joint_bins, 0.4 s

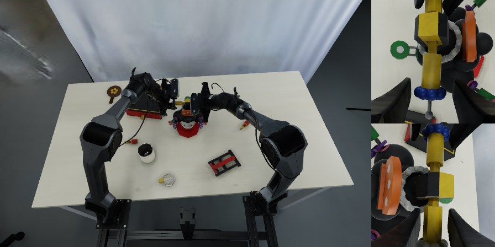R joints 26 100 -67 34 22 -99, 405 -62 186, 53 45 -72, 81 -4 58, 27. L joints -21 114 -97 -29 58 85, 414 34 183, 19 -51 -84, -97 4 -24, 41. Camera -161 4 934, 53 -2 -85, -5 -100 -1

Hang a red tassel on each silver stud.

124 112 137 119 136 131 86 135 121 128 127 139 124 121
